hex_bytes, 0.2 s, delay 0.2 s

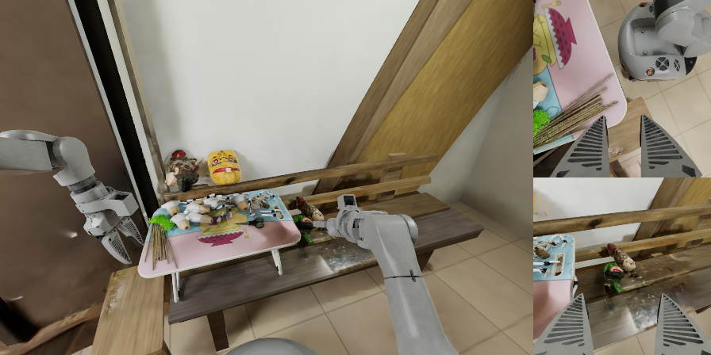R 248 575 628, 0 65 76, 100 1 -1, 119. L -415 531 459, 19 98 0, -5 1 -100, 56. Base. Camera 639, 0 50 86, 100 0 0

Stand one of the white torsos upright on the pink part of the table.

80080080080080080002E80080080080080080088A87D7EF7E3
